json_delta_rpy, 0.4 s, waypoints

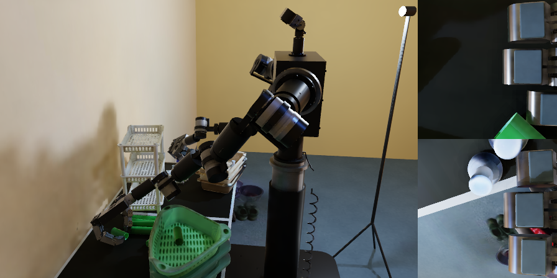R 480 -519 23, -68 -21 -70, -33 95 3, 15, tips -111 -69 128, -97 -97 124, -67 -106 121, -45 -125 114. L 602 254 20, -54 0 -84, 41 88 -26, 17, tips -113 69 128, -103 105 122, -67 107 121, -45 126 114. Camera 72 1489 920, 13 -93 -34, -99 -14 0

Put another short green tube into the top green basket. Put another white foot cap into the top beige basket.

{"right": {"position": {"x": 0.0, "y": 0.0, "z": 8.0}, "rotation": {"roll": -0.3, "pitch": 0.1, "yaw": 0.1}, "thumb": {"thumb_x": -0.2, "thumb_y": 0.1, "thumb_z": 0.0}, "index": {"index_x": -0.2, "index_y": -0.3, "index_z": 0.1}, "middle": {"middle_x": 0.2, "middle_y": 0.3, "middle_z": -0.2}, "ring": {"ring_x": 0.1, "ring_y": 0.2, "ring_z": -0.1}}, "left": {"position": {"x": 0.0, "y": 0.0, "z": 10.0}, "rotation": {"roll": 0.1, "pitch": -0.4, "yaw": -0.4}, "grip": 0.13, "thumb": {"thumb_x": -0.1, "thumb_y": -0.2, "thumb_z": 0.1}, "index": {"index_x": -0.2, "index_y": 0.3, "index_z": 0.2}, "ring": {"ring_x": -0.5, "ring_y": 0.7, "ring_z": 0.4}}}
